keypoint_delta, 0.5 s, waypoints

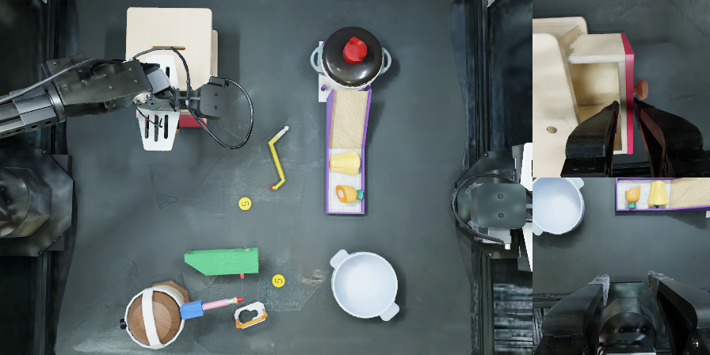R 297 601 -4, -34 94 0, 0 1 100, 36. L -172 767 160, 0 100 0, -1 0 -100, 12. Camera 854, 1 100 6, 100 -1 0

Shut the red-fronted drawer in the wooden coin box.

R500500500500500505501499496 L500497502499501486499500516
